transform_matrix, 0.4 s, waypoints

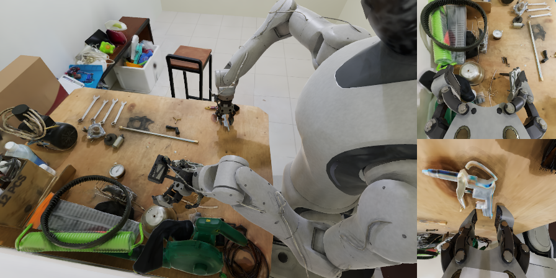R 315 -308 18, -7 27 -96, -97 -24 0, 40. L 479 137 228, 83 -8 -56, -9 -100 1, 120. Camera 304 355 812, 9 -57 -82, -99 -15 0
right matrix: 0.230 -0.971 -0.072 0.315 -0.932 -0.241 0.272 -0.308 -0.281 0.004 -0.960 0.018; gripper: 0.040
left matrix: 0.558 -0.087 0.825 0.479 -0.044 -0.996 -0.075 0.137 0.829 0.005 -0.560 0.228; gripper: 0.120

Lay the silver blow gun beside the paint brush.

right matrix: 0.230 -0.970 -0.075 0.314 -0.933 -0.242 0.268 -0.309 -0.278 0.008 -0.961 0.055; gripper: 0.080
left gripper: 0.121
